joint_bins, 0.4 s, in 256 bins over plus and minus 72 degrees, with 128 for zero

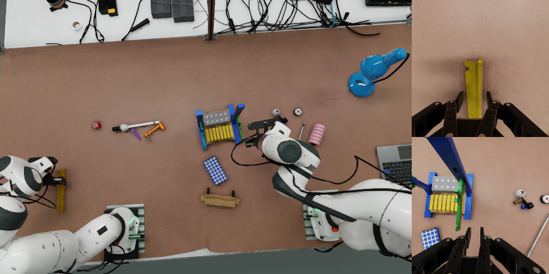R joints 24 -9 25 -144 -9 148 48, 354 -161 206, 25 4 -97, 15 -99 0, 22. L joints 33 12 18 -150 18 150 34, 211 837 23, -26 0 -97, -3 -100 1, 51. Camera 237 72 1203, 14 -1 -99, -7 -100 0

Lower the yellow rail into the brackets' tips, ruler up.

128 128 128 128 128 128 128 62 128 128 128 128 128 128 128 149
